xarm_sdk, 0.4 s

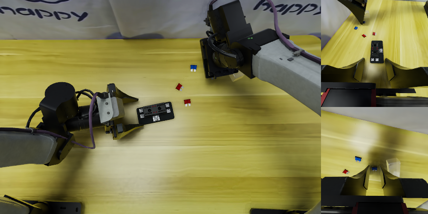R 404 -128 17, 40 10 -91, 23 -97 0, 33. L 268 86 31, 25 -93 -27, -97 -25 -2, 68. Camera 143 11 629, 23 2 -97, 3 -100 -1
right.set_servo_cartesian([404.0, -128.1, 16.9, -179.8, -24.0, 13.0])
right.set_gripper_position(321)
left.set_servo_cartesian([267.8, 85.5, 31.1, -174.9, -74.3, -80.5])
left.set_gripper_position(666)

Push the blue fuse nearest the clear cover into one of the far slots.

right.set_servo_cartesian([403.1, -128.9, 13.9, -180.0, -23.7, 13.1])
right.set_gripper_position(327)
left.set_servo_cartesian([265.8, 84.5, 37.7, -170.2, -76.3, -86.1])
left.set_gripper_position(682)
